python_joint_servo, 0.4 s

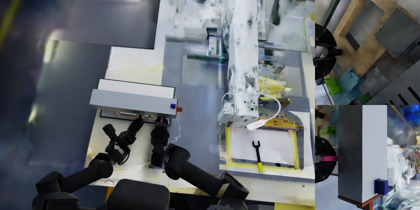R joints -27 -28 66 -107 -60 12 -69, 488 -37 169, 86 -2 -51, -2 -100 0, 10. L joints -17 35 -64 -86 88 -25 9, 498 80 84, 86 -39 -35, -2 -70 72, 20. Camera 62 -41 1441, 37 2 -93, 9 -100 1
right.servo_j([-0.472, -0.489, 1.150, -1.868, -1.048, 0.204, -1.209])
right.gripper.move(0.010)
left.servo_j([-0.295, 0.613, -1.118, -1.505, 1.541, -0.432, 0.159])
left.gripper.move(0.020)

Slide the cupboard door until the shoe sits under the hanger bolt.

right.servo_j([-0.472, -0.462, 1.155, -1.851, -1.037, 0.203, -1.213])
right.gripper.move(0.000)
left.gripper.move(0.000)
